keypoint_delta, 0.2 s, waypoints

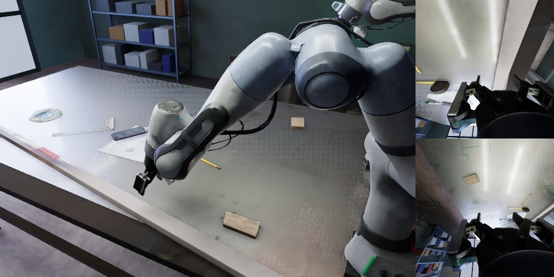R 471 321 1292, -42 88 23, -51 -2 -86, 88. L -193 633 792, -28 94 20, -53 3 -85, 88. Camera 728, 0 49 87, 100 0 0

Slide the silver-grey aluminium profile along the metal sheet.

L455511509491495494500501500
